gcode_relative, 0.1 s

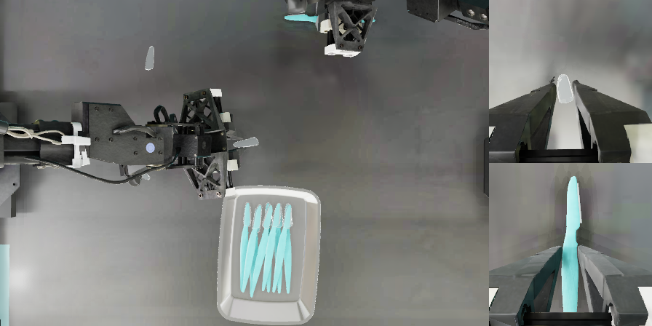R 233 -109 34, -1 34 -94, 100 -1 -1, 9. L 29 21 47, 6 -40 -91, 99 15 0, 12. Camera -12 -9 870, 1 2 -100, 1 -100 -2

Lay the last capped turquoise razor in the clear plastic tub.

T1 G91 G1 X0.0 Y0.0 Z0.0 A0.0 B0.0 C0.0 S0.0
T2 G91 G1 X0.0 Y0.0 Z0.0 A0.0 B0.0 C0.0 S0.0
